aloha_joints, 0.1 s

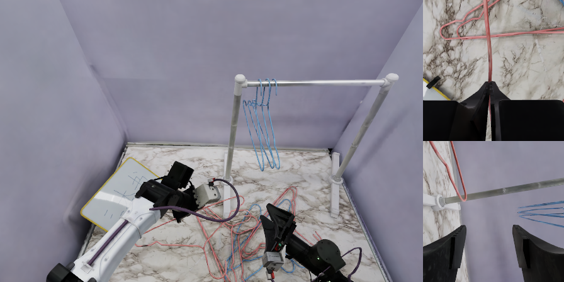R joints 29 55 13 45 -24 -79, 275 -110 227, 61 79 5, 10 -15 98, 63. L joints -26 85 79 -57 14 40, 294 143 186, 28 -41 -87, -92 -37 -12, 3. Camera -47 62 896, 69 1 -72, 3 -100 1
[-0.452, 1.485, 1.380, -0.994, 0.253, 0.698, 0.04, 0.499, 0.957, 0.230, 0.793, -0.417, -1.378, 0.70]

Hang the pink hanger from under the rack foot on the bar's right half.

[-0.407, 1.547, 1.485, -1.119, 0.395, 1.023, 0.00, 0.395, 1.151, 0.171, 1.007, -0.742, -1.598, 0.71]
